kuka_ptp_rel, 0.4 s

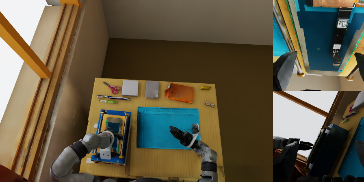R joints -21 -35 1 25 70 49 61, 294 -112 121, 46 88 12, 44 -11 -89, 81. L joints -115 92 -114 -26 31 -37 -45, 246 174 128, 33 -4 -94, 4 100 -3, 81. Camera 48 44 1086, 41 3 -91, 7 -100 0

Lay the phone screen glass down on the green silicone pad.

R: GRIP(81.4)
L: PTP_REL {A1 -12.80, A2 3.44, A3 2.94, A4 7.83, A5 -15.64, A6 -16.30, A7 -11.73}
L: GRIP(81.4)
